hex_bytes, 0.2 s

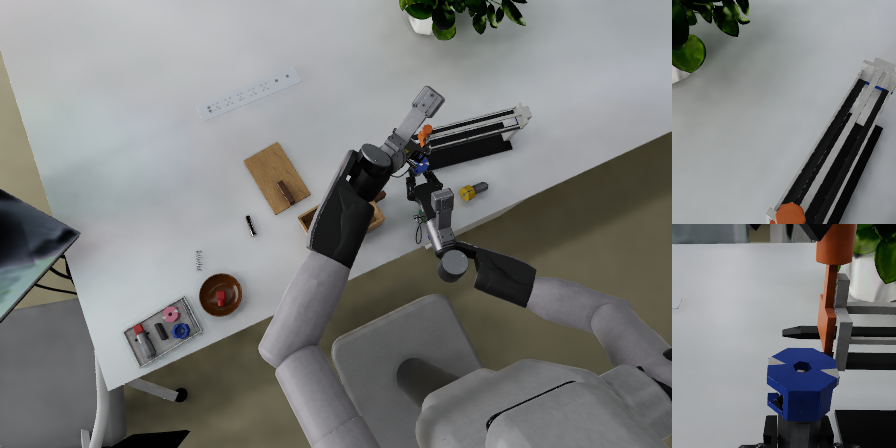R 207 1037 366, -25 17 95, 97 0 26, 25. L 182 908 397, 47 70 54, 76 -1 -65, 47. Camera 1120, 0 98 22, 100 0 0

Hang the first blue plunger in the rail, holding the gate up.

800800800800800800D5B8808088B9800800800579
